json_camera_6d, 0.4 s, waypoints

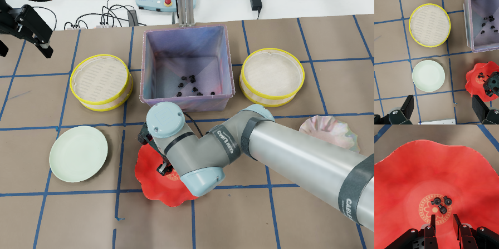R -30 119 759, 5 41 91, 62 -73 29, 32. L -314 -139 476, 5 41 91, 99 7 -8, 89. Camera 791, -5 -41 -91
{"right": {"position": [-0.030, 0.119, 0.759], "rotation": [-0.780, -0.555, 0.289, 0.624, -0.725, 0.292], "gripper": 0.032}, "left": {"position": [-0.314, -0.139, 0.476], "rotation": [0.094, -0.909, 0.406, 0.994, 0.066, -0.082], "gripper": 0.089}}

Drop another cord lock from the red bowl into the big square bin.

{"right": {"position": [-0.028, 0.132, 0.789], "rotation": [-0.781, -0.554, 0.288, 0.623, -0.726, 0.292], "gripper": 0.032}, "left": {"position": [-0.314, -0.139, 0.476], "rotation": [0.093, -0.910, 0.405, 0.995, 0.065, -0.082], "gripper": 0.089}}
